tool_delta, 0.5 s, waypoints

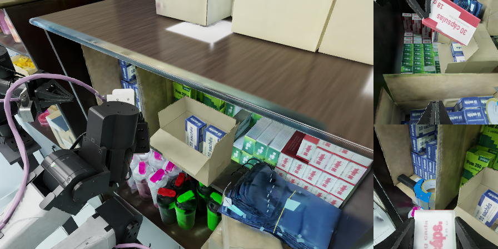R -136 356 427, -5 29 95, 100 0 5, 34. L -321 357 537, 98 16 -15, -16 99 -1, 0. Camera 611, -1 65 76, 100 1 0

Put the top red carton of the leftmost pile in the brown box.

R518520501471508506496 L502521506492502504501
